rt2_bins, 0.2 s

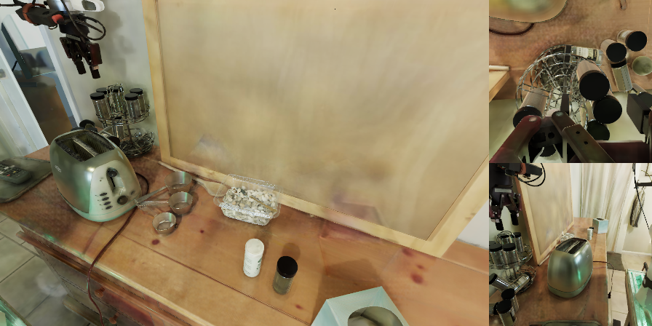R 565 216 308, 0 1 -100, 0 100 1, 61. Camera 95 -571 544, 74 34 -58, 46 -89 6

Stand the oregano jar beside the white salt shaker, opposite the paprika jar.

0 128 129 128 128 128 128 78
